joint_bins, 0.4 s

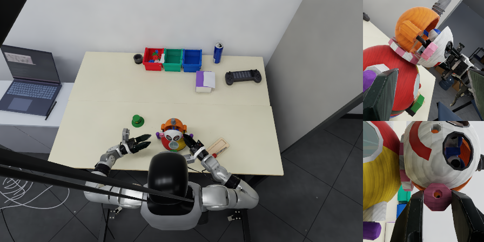R joints -10 -52 34 -41 -47 12 3, 272 -38 176, 74 68 -1, 2 -1 100, 24. L joints -16 65 -24 4 -92 15 -64, 264 127 167, 33 -92 19, -77 -14 62, 65. Camera -110 -47 1058, 47 3 -88, 2 -100 -2

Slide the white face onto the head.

128 128 128 126 128 129 128 0 128 128 128 128 128 128 128 195
